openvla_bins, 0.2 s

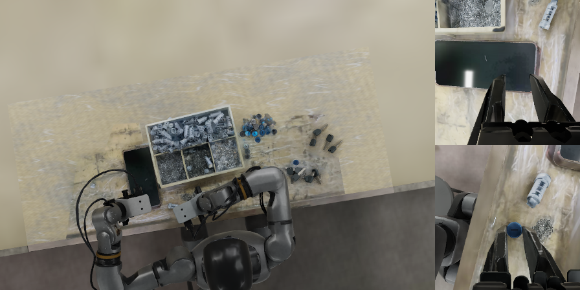R -79 191 1487, -40 24 89, -40 -91 6, 16. L -230 164 1429, 37 -15 92, 27 96 5, 26. Camera 1517, 0 -4 -100

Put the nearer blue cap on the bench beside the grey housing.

128 128 133 128 128 128 0 128 128 128 128 128 128 82
